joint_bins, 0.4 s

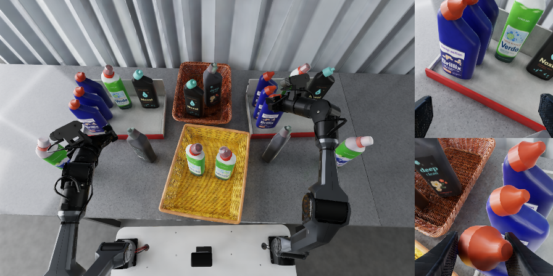R joints -8 102 -103 32 60 -31, 478 -258 237, 65 40 -64, 35 -91 -21, 40. L joints -1 69 -66 21 43 -39, 343 344 248, 77 25 -59, 41 -90 16, 96. Camera -4 -8 926, 44 -1 -90, -2 -100 1

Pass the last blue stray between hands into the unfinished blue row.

128 127 129 129 128 128 0 134 121 152 194 154 56 245
